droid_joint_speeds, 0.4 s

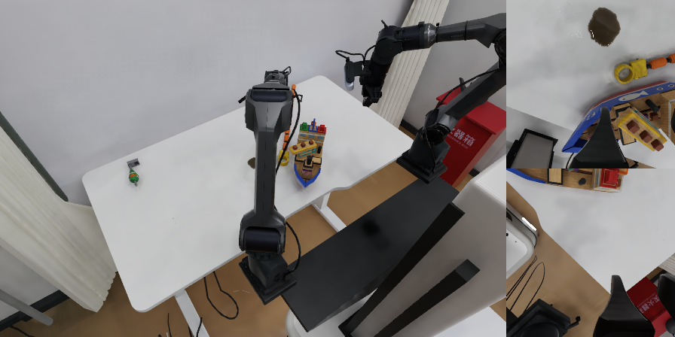R joints 27 71 -46 -14 65 -17, 208 -249 307, 14 -15 -98, 75 -63 20, 38. L joints -39 126 -95 -1 57 -71, 335 -1 190, 2 -9 -100, 50 -86 9, 60. Camera -257 508 932, 53 -37 -77, -57 -82 0

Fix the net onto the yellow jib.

[0.00, 0.00, 0.00, 0.00, 0.00, 0.00, 0.70, 0.25, 0.12, -0.11, -0.09, -0.09, 0.47, 0.52]
